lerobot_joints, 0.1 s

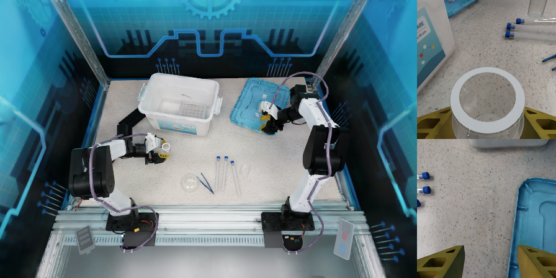R joints -5 109 84 -59 -43 -81, 383 -226 132, 15 68 -72, 98 -20 1, 40. L joints 7 92 39 -23 65 78, 278 186 85, 21 -88 -42, -98 -20 -6, 43. Camera -165 2 959, 50 0 -87, 0 -100 0
{"right_j1.pos": -5.4, "right_j2.pos": 108.6, "right_j3.pos": 84.0, "right_j4.pos": -59.1, "right_j5.pos": -43.3, "right_j6.pos": -80.8, "right_grip.pos": 43, "left_j1.pos": 6.8, "left_j2.pos": 92.1, "left_j3.pos": 39.1, "left_j4.pos": -22.6, "left_j5.pos": 64.6, "left_j6.pos": 78.2, "left_grip.pos": 46}

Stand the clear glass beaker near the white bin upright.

{"right_j1.pos": -5.4, "right_j2.pos": 108.6, "right_j3.pos": 84.0, "right_j4.pos": -59.1, "right_j5.pos": -43.3, "right_j6.pos": -80.8, "right_grip.pos": 43, "left_j1.pos": 8.3, "left_j2.pos": 98.3, "left_j3.pos": 35.6, "left_j4.pos": -14.4, "left_j5.pos": 69.0, "left_j6.pos": 80.5, "left_grip.pos": 42}
